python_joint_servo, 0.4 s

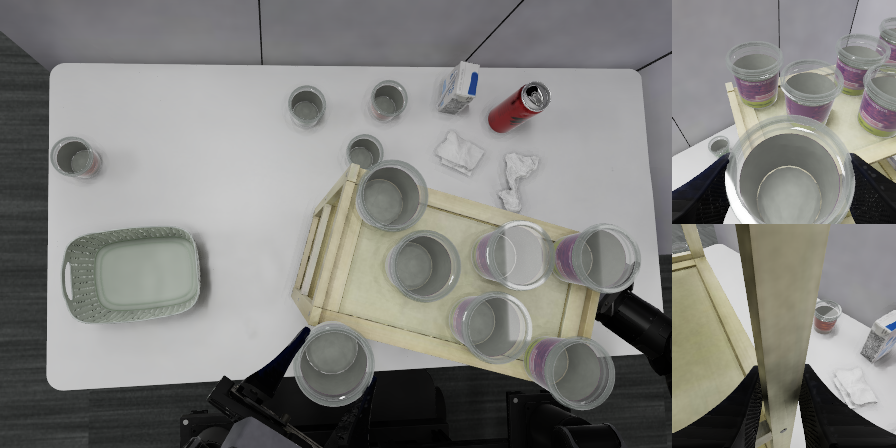R joints -1 69 -43 75 42 -96, 321 -168 274, 63 65 -42, 72 -69 0, 21. L joints -44 59 -95 7 68 -1, 218 146 506, 70 -53 -47, -60 -80 1, 64. Camera 307 189 935, 8 -11 -99, -2 -99 11
right.servo_j([-0.016, 1.204, -0.759, 1.311, 0.738, -1.680])
right.gripper.move(0.021)
left.servo_j([-0.762, 1.028, -1.656, 0.124, 1.179, -0.023])
left.gripper.move(0.064)

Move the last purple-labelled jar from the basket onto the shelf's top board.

right.gripper.move(0.016)
left.servo_j([-0.748, 1.140, -1.715, 0.121, 1.162, -0.023])
left.gripper.move(0.053)
